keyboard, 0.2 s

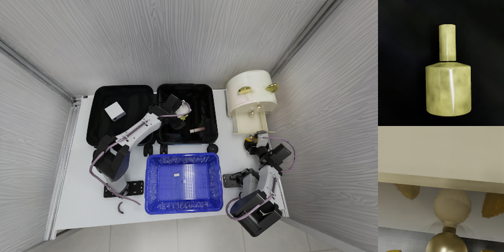R 374 834 180, -17 61 77, 98 4 18, 39. L -31 820 291, 32 91 25, 57 3 -82, 58. Camera 881, 3 96 29, 100 -4 0

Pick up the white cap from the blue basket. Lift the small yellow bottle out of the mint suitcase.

R> r24 s13 q1 j1 L> x1
